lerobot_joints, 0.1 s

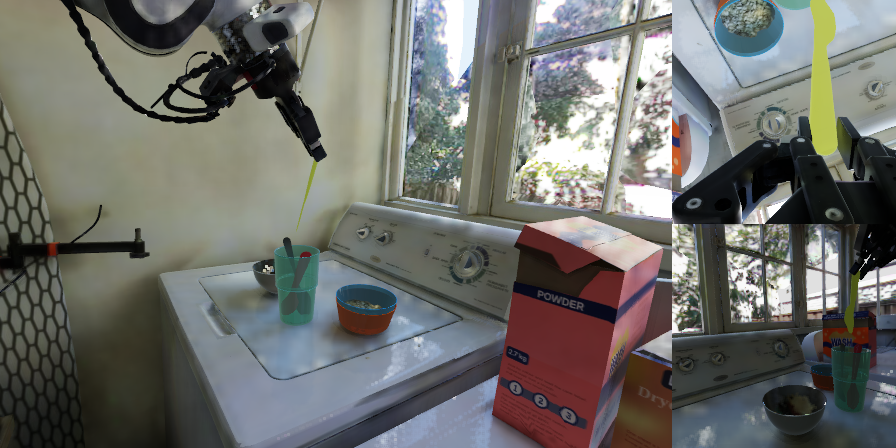R joints 4 -28 -4 -134 11 146 8, 558 8 330, 64 13 -75, 17 94 31, 21. Camera 268 -498 301, 55 82 -16, 83 -55 5
{"j1.pos": 3.6, "j2.pos": -28.5, "j3.pos": -4.2, "j4.pos": -134.1, "j5.pos": 10.5, "j6.pos": 146.4, "j7.pos": 7.8, "grip.pos": 25}

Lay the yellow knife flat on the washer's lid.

{"j1.pos": 3.2, "j2.pos": -32.3, "j3.pos": -4.6, "j4.pos": -133.4, "j5.pos": 12.7, "j6.pos": 135.3, "j7.pos": 15.0, "grip.pos": 0}
